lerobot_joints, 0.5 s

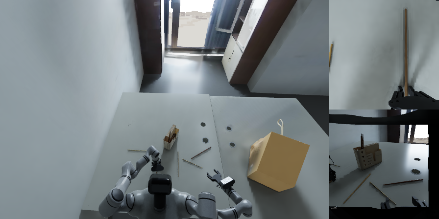R joints -13 116 -23 -80 -107 -102 90, 246 -398 156, 75 36 -55, 42 -91 -2, 62. L joints -57 -124 110 50 -35 -81 -231, 331 64 12, 0 0 -100, -14 99 0, 19. Camera -64 -30 1349, 63 2 -78, 3 -100 0
{"right_j1.pos": -13.2, "right_j2.pos": 115.5, "right_j3.pos": -22.8, "right_j4.pos": -80.4, "right_j5.pos": -107.0, "right_j6.pos": -102.3, "right_j7.pos": 89.9, "right_grip.pos": 100, "left_j1.pos": -57.1, "left_j2.pos": -123.9, "left_j3.pos": 110.5, "left_j4.pos": 49.5, "left_j5.pos": -34.8, "left_j6.pos": -81.5, "left_j7.pos": -230.9, "left_grip.pos": 31}

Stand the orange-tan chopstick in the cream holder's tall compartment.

{"right_j1.pos": -13.2, "right_j2.pos": 115.5, "right_j3.pos": -22.8, "right_j4.pos": -80.4, "right_j5.pos": -107.0, "right_j6.pos": -102.3, "right_j7.pos": 89.9, "right_grip.pos": 100, "left_j1.pos": -58.3, "left_j2.pos": -122.6, "left_j3.pos": 114.4, "left_j4.pos": 47.4, "left_j5.pos": -38.4, "left_j6.pos": -78.7, "left_j7.pos": -231.9, "left_grip.pos": 0}
